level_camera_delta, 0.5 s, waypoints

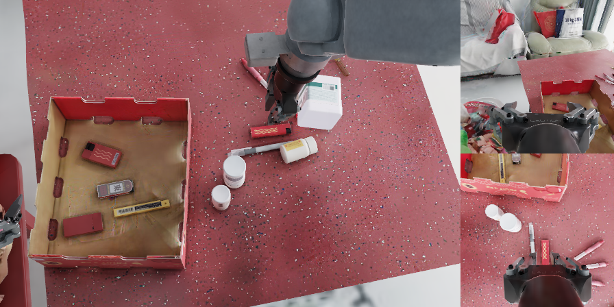R 71 939 436, -18 98 -2, -11 0 99, 29. L -353 799 247, 8 57 82, 100 -1 -9, 101. Camera 1035, 0 93 36, 100 0 0

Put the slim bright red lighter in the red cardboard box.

R510514509501500499501
